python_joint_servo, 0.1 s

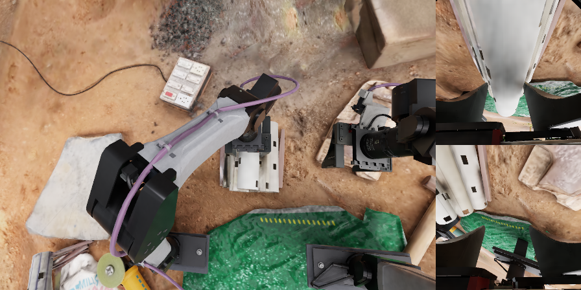R joints -7 94 53 -47 -21 -4, 244 -210 169, 9 34 -94, -2 -94 -35, 86. L joints -35 118 82 -53 -1 -34, 279 27 144, 2 0 -100, 0 -100 0, 70. Camera 153 -4 742, 24 19 -95, 5 -98 -19
right.servo_j([-0.117, 1.633, 0.933, -0.819, -0.362, -0.067])
right.gripper.move(0.086)
left.servo_j([-0.603, 2.068, 1.428, -0.922, -0.009, -0.602])
left.gripper.move(0.070)

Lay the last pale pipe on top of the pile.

right.servo_j([-0.120, 1.633, 0.940, -0.822, -0.369, -0.072])
right.gripper.move(0.087)
left.servo_j([-0.604, 2.049, 1.481, -1.054, -0.016, -0.602])
